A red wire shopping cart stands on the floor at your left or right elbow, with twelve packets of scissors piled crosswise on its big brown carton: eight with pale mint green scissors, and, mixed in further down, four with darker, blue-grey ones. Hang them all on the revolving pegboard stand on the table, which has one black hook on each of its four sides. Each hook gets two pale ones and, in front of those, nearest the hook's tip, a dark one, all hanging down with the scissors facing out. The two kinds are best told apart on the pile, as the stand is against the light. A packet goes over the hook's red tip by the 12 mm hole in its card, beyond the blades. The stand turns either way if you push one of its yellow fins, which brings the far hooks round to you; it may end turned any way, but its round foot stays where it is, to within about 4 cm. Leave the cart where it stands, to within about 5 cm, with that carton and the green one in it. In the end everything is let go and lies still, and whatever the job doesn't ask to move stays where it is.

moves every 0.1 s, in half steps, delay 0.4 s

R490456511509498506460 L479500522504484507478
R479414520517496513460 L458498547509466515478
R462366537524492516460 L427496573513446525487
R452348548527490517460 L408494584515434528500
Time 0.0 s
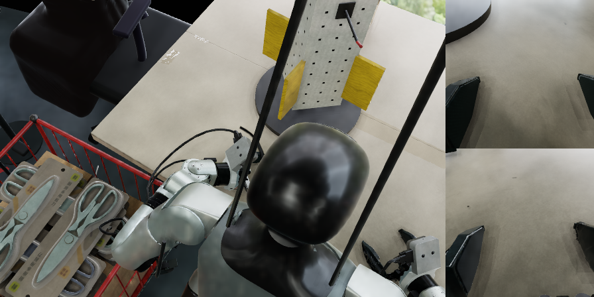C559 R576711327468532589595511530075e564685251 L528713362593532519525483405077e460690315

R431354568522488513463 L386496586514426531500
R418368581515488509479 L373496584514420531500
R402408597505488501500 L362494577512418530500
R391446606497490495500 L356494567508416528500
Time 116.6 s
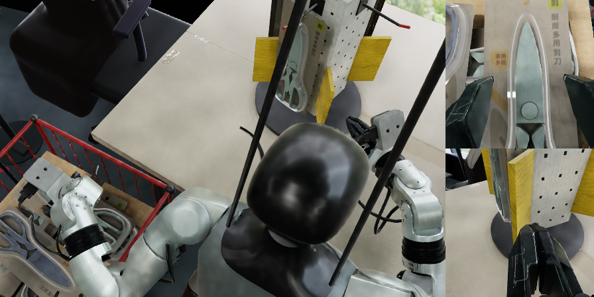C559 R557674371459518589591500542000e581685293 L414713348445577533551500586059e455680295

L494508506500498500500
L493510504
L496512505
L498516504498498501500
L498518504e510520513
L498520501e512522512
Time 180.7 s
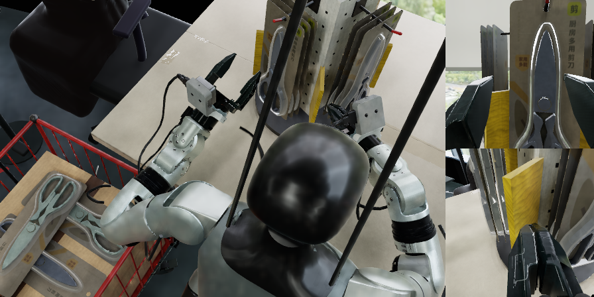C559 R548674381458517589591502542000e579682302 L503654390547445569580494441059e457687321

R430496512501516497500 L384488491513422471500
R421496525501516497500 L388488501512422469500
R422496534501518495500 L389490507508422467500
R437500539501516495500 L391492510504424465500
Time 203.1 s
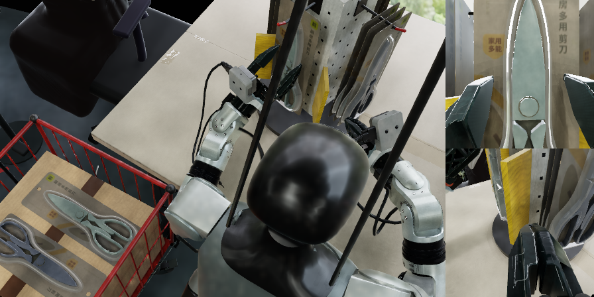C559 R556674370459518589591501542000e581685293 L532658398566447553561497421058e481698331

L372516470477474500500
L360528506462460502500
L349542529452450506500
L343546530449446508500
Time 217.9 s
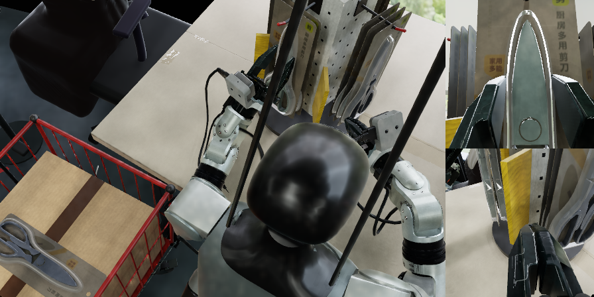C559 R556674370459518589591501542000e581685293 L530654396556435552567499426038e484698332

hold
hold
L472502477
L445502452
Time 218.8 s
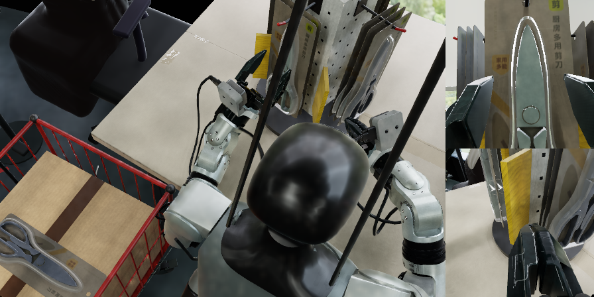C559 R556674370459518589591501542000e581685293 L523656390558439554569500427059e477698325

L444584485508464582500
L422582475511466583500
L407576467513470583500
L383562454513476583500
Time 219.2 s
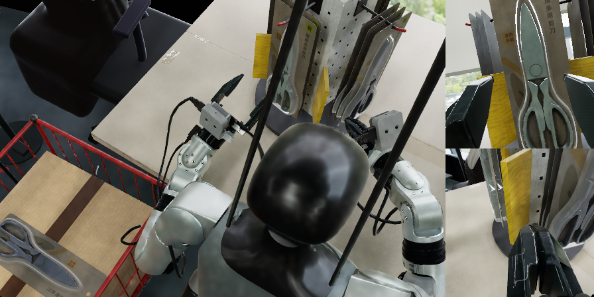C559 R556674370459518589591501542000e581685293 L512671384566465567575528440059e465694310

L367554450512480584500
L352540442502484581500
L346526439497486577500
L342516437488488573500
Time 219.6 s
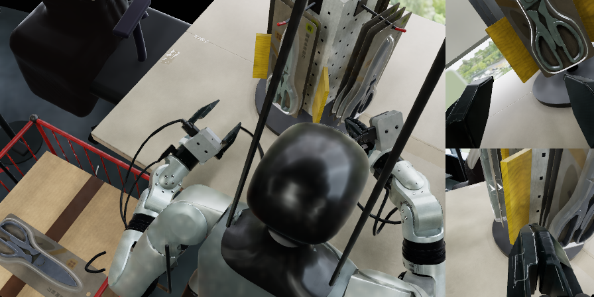C559 R556674370459518589591501542000e581685293 L499684379565491576563562453059e459685300

L339512436481488573500
L341528435469488573500
L341544435461488571500
L346564432453492569500
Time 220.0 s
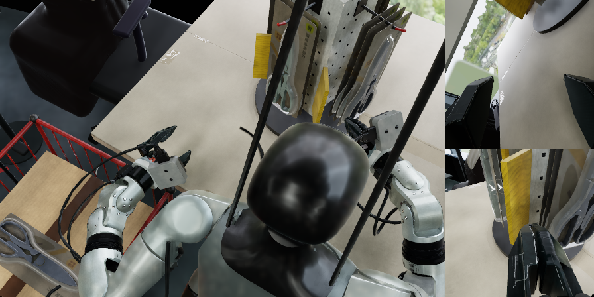C559 R556674370459518589591501542000e581685293 L473691368556521580533583455059e454672290

L349574426446496568500
L354578411442502566500
L359576399439508565500
L369562378437518557500
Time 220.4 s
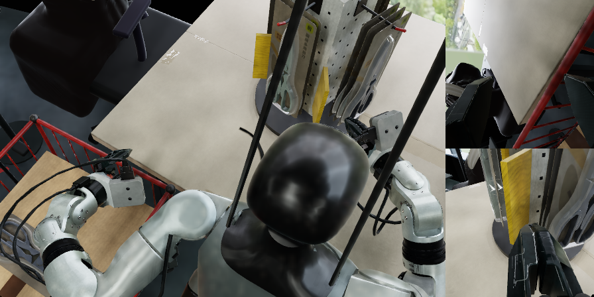C559 R556674370459518589591501542000e581685293 L449700358538557573502578438059e451661288

L381548366432522551500
L401528364434524538500
L417514368439522530500
L435502382447518521500
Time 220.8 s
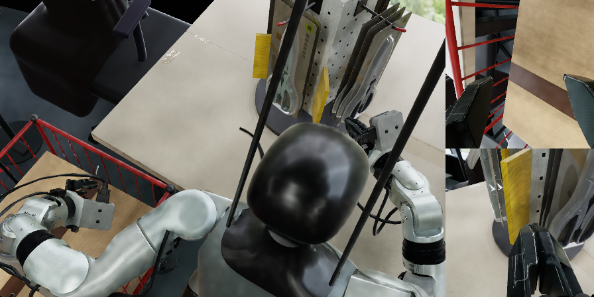C559 R556674370459518589591501542000e581685293 L428714343517587545471548417059e447658294

L449496397456514515500
L466492432471506511500
L474490457485498509500
L482488474493494507500
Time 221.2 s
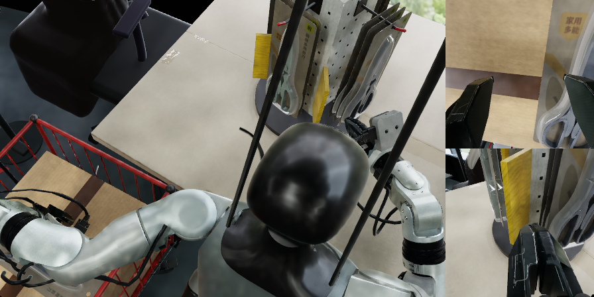C559 R556674370459518589591501542000e581685293 L416720325506599512450514414059e444655301

L482488478494494506500
L483488480494494506500
L483488480495494508500
L487490487498496504500
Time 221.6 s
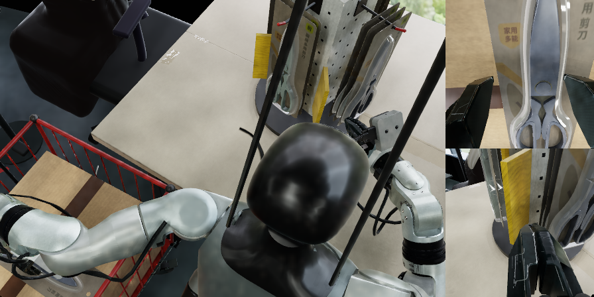C559 R556674370459518589591501542000e581685293 L414720319505600502446504416059e443653303

L492494495
L496496498
L499500494
hold
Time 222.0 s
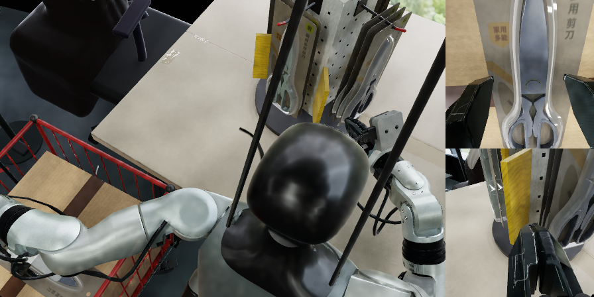C559 R556674370459518589591501542000e581685293 L412719317503600500448502415059e443652303

hold
hold
L501506497
L502510496498498501500
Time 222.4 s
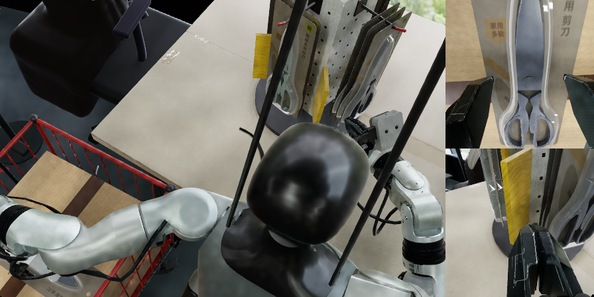C559 R556674370459518589591501542000e581685293 L412719316502600501448502415059e443652303

L502510496
L505514501502496499500
L504514510
L504512510
L501512502
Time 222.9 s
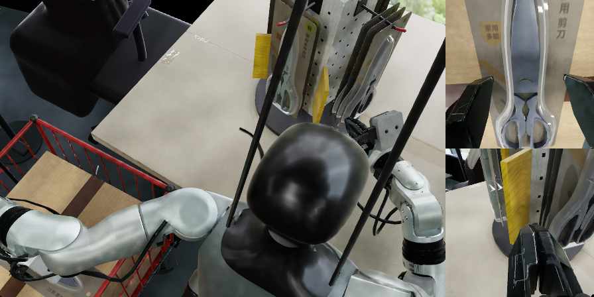C559 R556674370459518589591501542000e581685293 L411720314501600498449499414059e443653303

L500514504
L502518503
L501518502
L500514500
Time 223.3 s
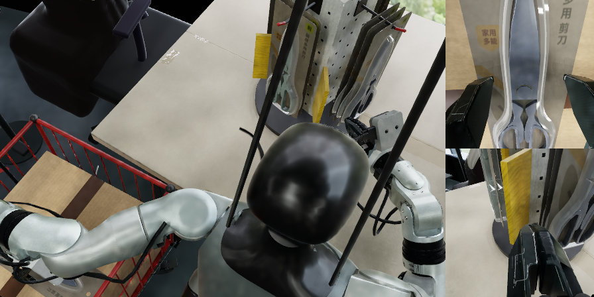C559 R556674370459518589591501542000e581685293 L412722315502600499450500414059e443654303

L500514500
L500512500
L501514502
L500500500
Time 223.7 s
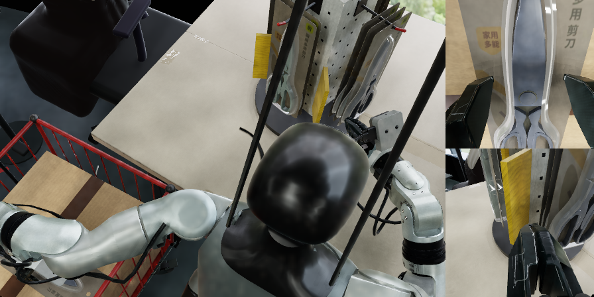C559 R556674370459518589591501542000e581685293 L412725315502600500450501414059e443656303

hold
hold
hold
L500500500500500500460
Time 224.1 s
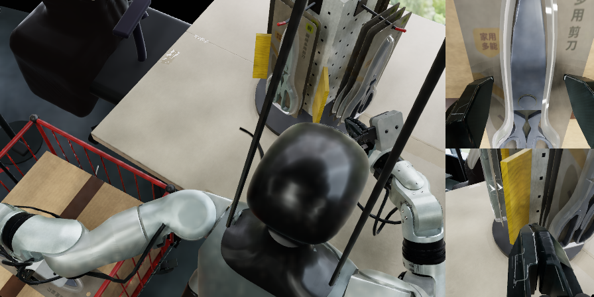C559 R556674370459518589591501542000e581685293 L412725315502600500450501413059e443656303

L501500502500500500460
L502500503502500499460
L501500502500500500463
L500500500500500500463
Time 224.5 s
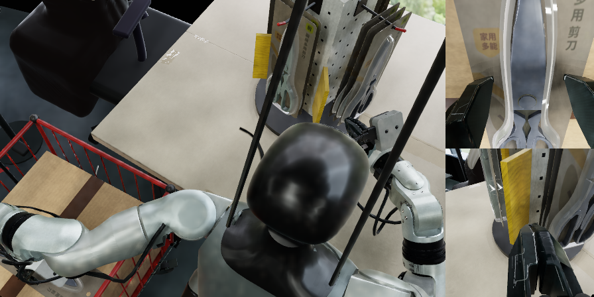C559 R556674370459518589591501542000e581685293 L412725315502600499450500414046e443656303

L500500500500500500463
L500476500
L500452500
L500458504
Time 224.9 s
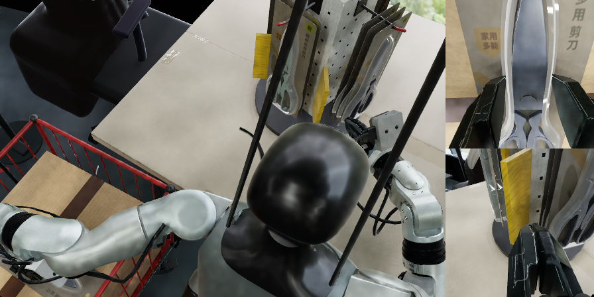C559 R556674370459518589591501542000e581685293 L412725315502600499450501414037e443655303

L503480512
L501494513
L501496509
L500496507
L499496505
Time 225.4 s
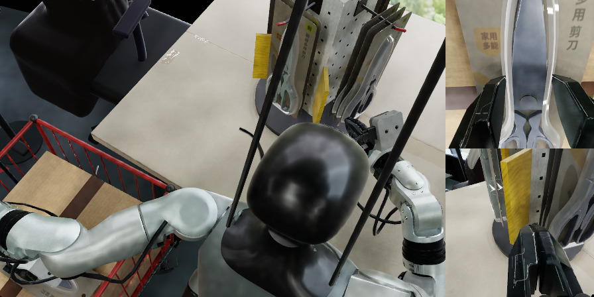C559 R556674370459518589591501542000e581685293 L412719314502600499450500413037e443652302

hold
hold
hold
hold
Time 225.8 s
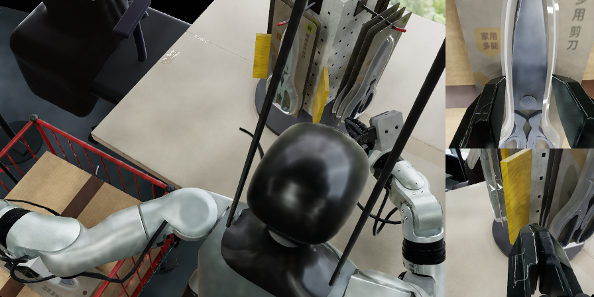C559 R556674370459518589591501542000e581685293 L412719315502600499450500414037e443652302

hold
L508494525511498498490
L516490549521496496490
L530478584538496493490
L539470603548496490490
L550454629559494485490
L557442639565494484490
L566428643566492478490
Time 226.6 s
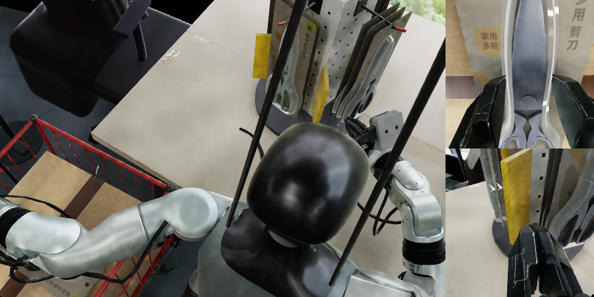C559 R556674370459518589591501542000e581685293 L413717321503600509452509413037e444652301

L570418642566492474490e507498484
L578408635563492469490
L581404624558492465490
L592402612553492456490
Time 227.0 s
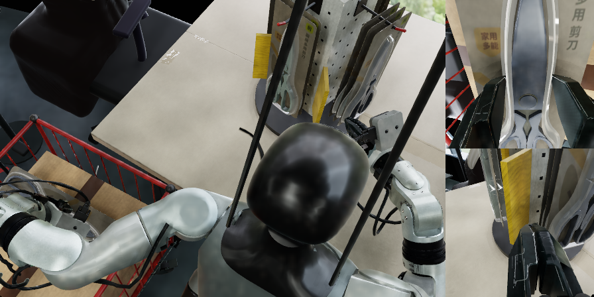C559 R556674370459518589591501542000e581685293 L422710342510591541458541419037e445653297

L595400606548492452490
L609404598543494443490
L617412592536498440490
L632420581528502431490
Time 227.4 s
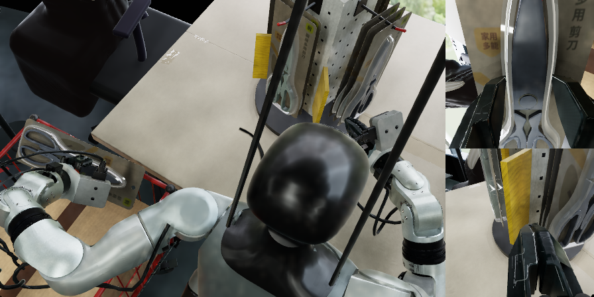C559 R556674370459518589591501542000e581685293 L435695363523570568471571436037e446653296

L637426571520504425490
L639436556508504418490
L640446546501508413490
L635456530489510413490
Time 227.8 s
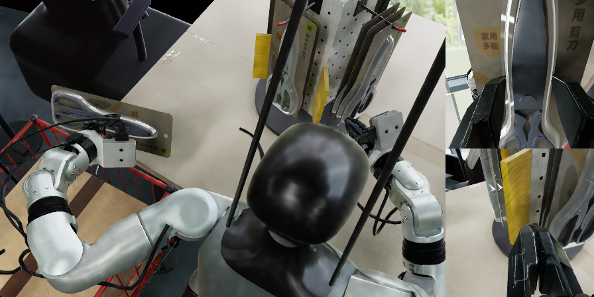C559 R556674370459518589591501542000e581685293 L454681379539545581499588452037e445654298

L632462520483512414490
L628462511474516420490
L627460505470520420490
L624454497466522425490e508532568
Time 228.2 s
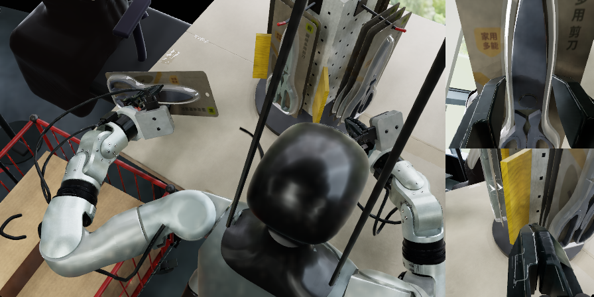C559 R556674370459518589591501542000e581685293 L478673388557520579538579452037e443658306

L622450489462524427490e513532572
L611450482461524437490
L599454475462526446490
L576458475469522458490
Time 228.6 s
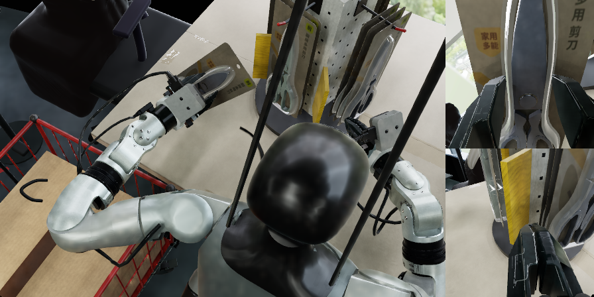C559 R556674370459518589591501542000e581685293 L499668390570504571562546437037e443661317

L561458477477518467490
L536468483489512478490
L520476487497508488490
L509480492503504493490
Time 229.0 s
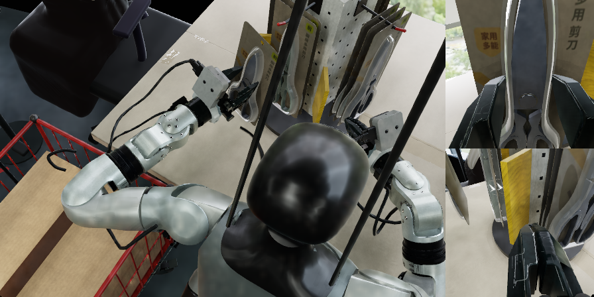C559 R556674370459518589591501542000e581685293 L518661387578494562562506422037e445664327

L507476493507504493490
L507476493509504495490
L509476492509504495490
L506480494507502496490
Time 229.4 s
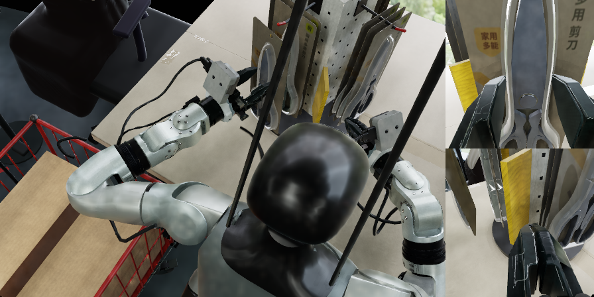C559 R556674370459518589591501542000e581685293 L520660386579494561561498421037e446664330

L504486495
L502492499
L500494500
hold
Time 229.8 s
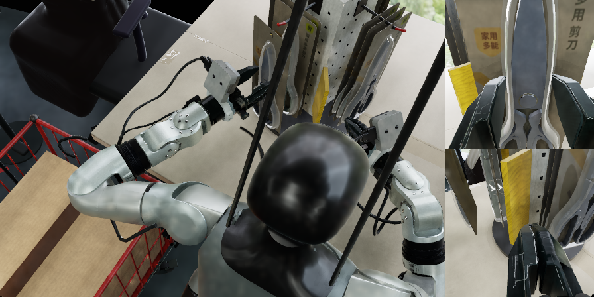C559 R556674370459518589591501542000e581685293 L521658386580492559560498420037e446664331

hold
hold
hold
L502498503
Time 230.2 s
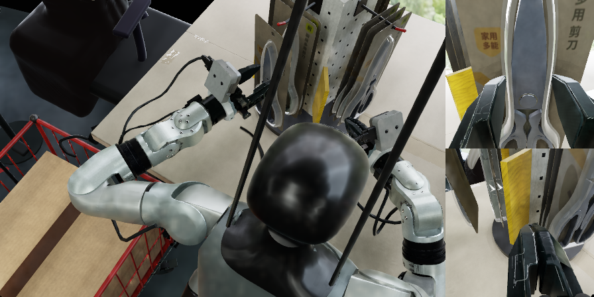C559 R556674370459518589591501542000e581685293 L521657386580491559559499420037e446664331

L504494510
L504494510
L503500512
L504504514
L506506513
L505508516
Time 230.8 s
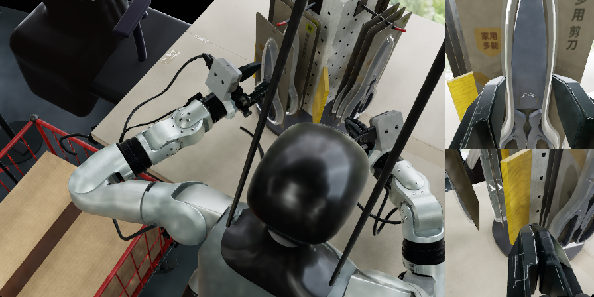C559 R556674370459518589591501542000e581685293 L522655386580489559559501420037e447664332

L505510516
L506508513
L504510514
L506510513
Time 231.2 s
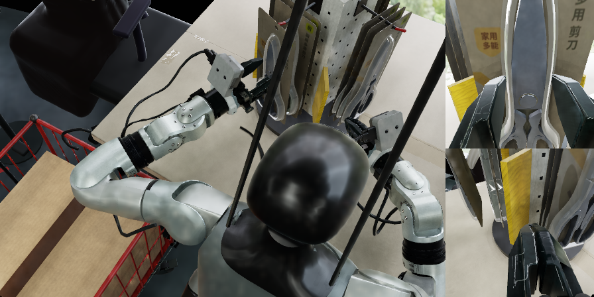C559 R556674370459518589591501542000e581685293 L523655388580490559559500420037e447663334

L503508512
L505512511495498503490
L507512512494494506490
L508510509496494505490
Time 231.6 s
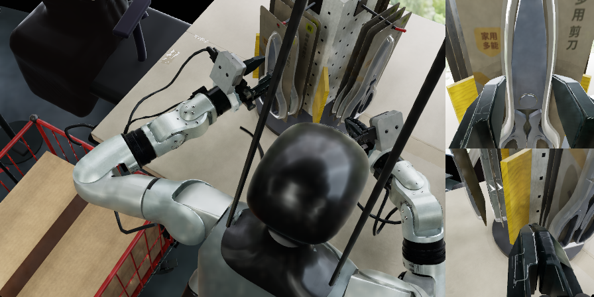C559 R556674370459518589591501542000e581685293 L524656390580490559559500420037e448663336

L508514509493492507490
L508514509490490511490
L511512510488488512490
L510510508490488511490
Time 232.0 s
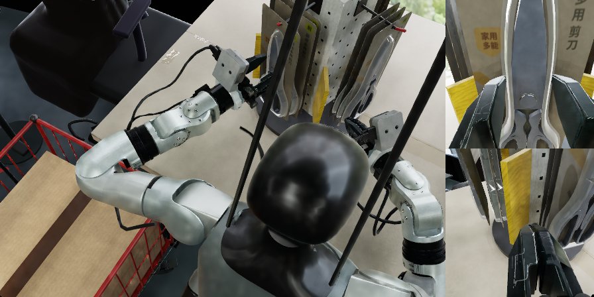C559 R556674370459518589591501542000e581685293 L525657392579492561561500421037e449662338

L506508506493492507490
L502510503494496506490
L499508503
hold
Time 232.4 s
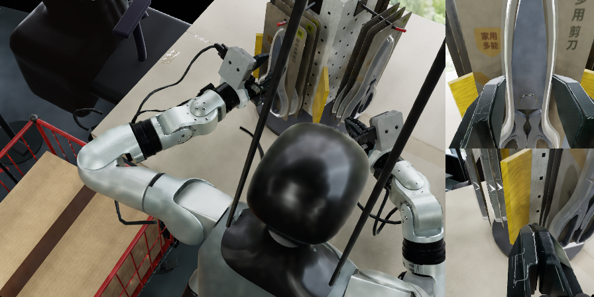C559 R556674370459518589591501542000e581685293 L526658393575498566566500425037e450659340

hold
hold
R511500487 L500500500500500500523
R520500471 L500500500500500500523
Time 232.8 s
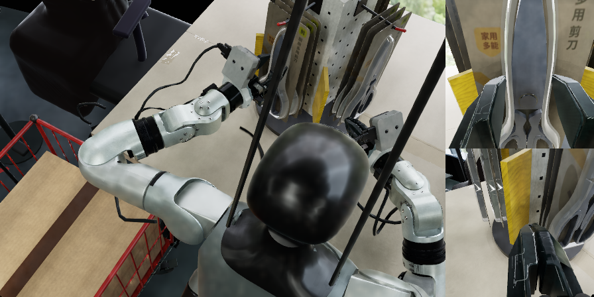C559 R556674370459518589591501542000e581685293 L526659393574501568568499426037e451658341

R532498452 L484500486500500500520
R534492444 L469502472
R539490437503498501540 L447496455
R540486436504498502540 L440486448506502499500
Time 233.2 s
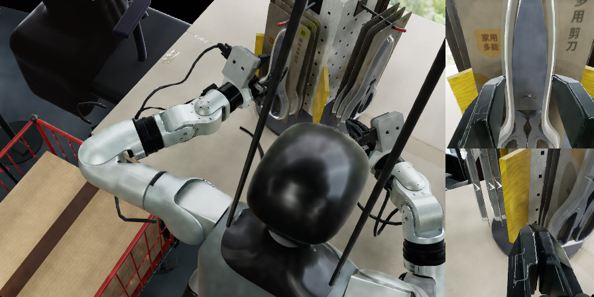C559 R559675367460519590591501540000e582685288 L526659393574501568568499426057e449659339

R540486436505498501540 L429490476510502501500
R540486436505498501529 L425498508508504502500
R537486442504498500516 L432508534505502504500
R534484449504498500507 L435518547
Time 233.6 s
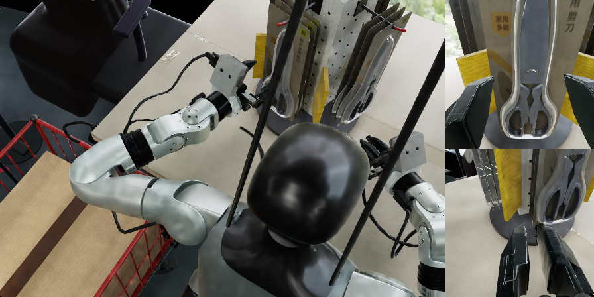C559 R566676356460520589591502541036e583684277 L516660387573502568568496427059e446662330

R527486460 L452518541
R525490468 L459516537
R517494482 L476514519
R511496491 L489510509
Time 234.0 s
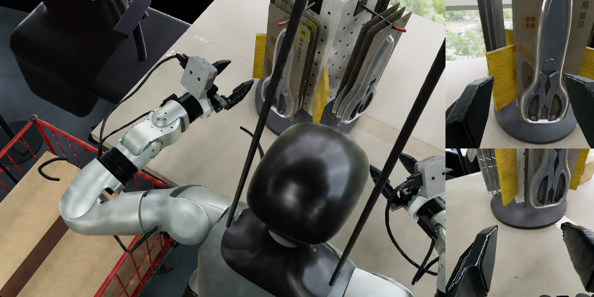C559 R572675347459519589591502541058e583682268 L507660390574500567567499426059e444665323

R505498497 L498508501
R503500498 L498508501
R503502498 L499508498
R503502498 L497506499
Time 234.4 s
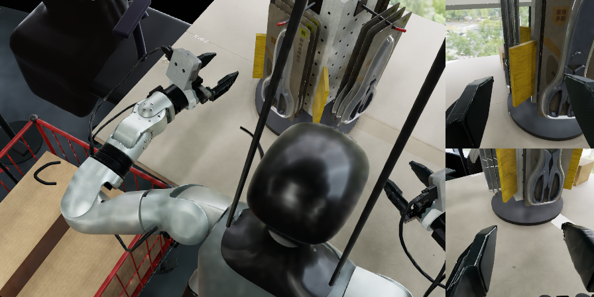C559 R575673344459517589591501542059e582681264 L502661395574500568568499426059e445666323

L499506498
L499504498
hold
hold
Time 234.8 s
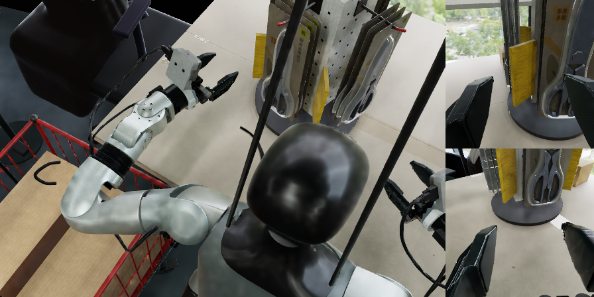C559 R575674343459518589591501542059e582681264 L502662395574500568568499426059e445665323

hold
hold
hold
hold
